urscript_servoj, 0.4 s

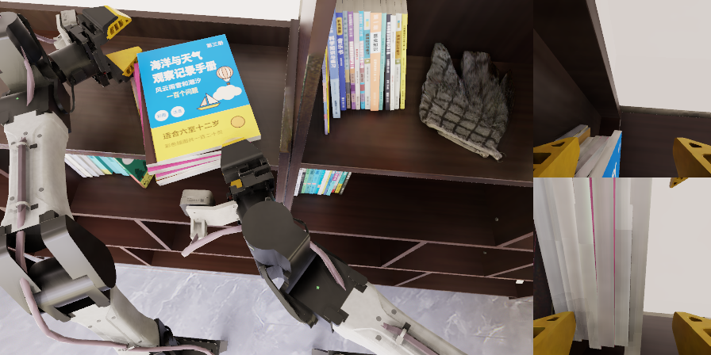R joints 56 76 61 8 30 -87, 305 88 442, 89 44 -12, 11 6 99, 61. L joints 26 111 105 -7 66 -80, 520 303 470, 76 -64 -10, 9 -4 99, 60. Camera 58 18 904, 43 4 -90, 8 -100 0
servoj([0.9834, 1.3318, 1.0587, 0.1313, 0.5213, -1.5176]) # right
rq_move(90) # right
servoj([0.4547, 1.9374, 1.8343, -0.1269, 1.1436, -1.3916]) # left
rq_move(93) # left

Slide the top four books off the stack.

rq_move(93) # right
servoj([0.4047, 1.9036, 1.7825, -0.0847, 1.0944, -1.4208]) # left
rq_move(91) # left
